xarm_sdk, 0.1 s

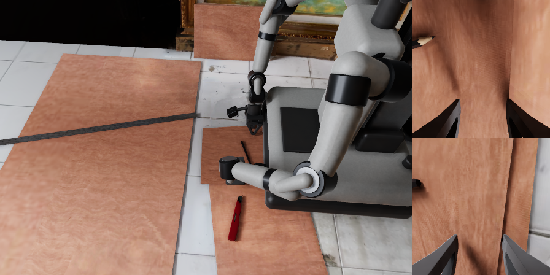R 236 -137 22, -4 24 -97, 7 -97 -24, 40. L 295 102 22, -16 -23 -96, -4 97 -23, 41. Camera 362 754 1110, 5 -61 -79, -100 -8 0
right.set_servo_cartesian([236.4, -137.2, 22.5, -166.2, 1.3, 4.7])
right.set_gripper_position(379)
left.set_servo_cartesian([294.9, 102.5, 22.4, -166.5, -9.6, -179.8])
left.set_gripper_position(388)

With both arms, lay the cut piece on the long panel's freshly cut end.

right.set_servo_cartesian([236.4, -138.3, 22.6, -166.9, 1.3, 4.5])
right.set_gripper_position(388)
left.set_servo_cartesian([295.5, 105.4, 22.4, -167.6, -9.5, -179.4])
left.set_gripper_position(383)
